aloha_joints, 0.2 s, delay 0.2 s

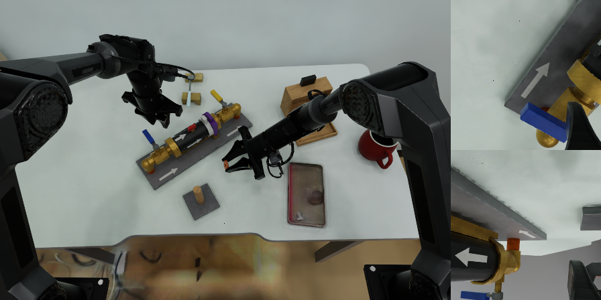R joints 19 142 -73 79 55 24, 310 2 72, -16 79 -59, -97 -24 -5, 25. L joints -16 125 -89 0 56 4, 404 175 149, 1 -1 -100, -35 -94 0, 29. Camera -10 0 728, 48 2 -87, -3 -100 -3
[-0.282, 2.185, -1.553, -0.003, 0.971, 0.061, 0.29, 0.335, 2.482, -1.275, 1.373, 0.959, 0.425, 0.25]

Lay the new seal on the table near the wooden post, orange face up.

[-0.434, 2.221, -1.603, 0.026, 0.866, 0.468, 0.30, 0.342, 2.646, -1.370, 1.465, 1.020, 0.376, 0.22]
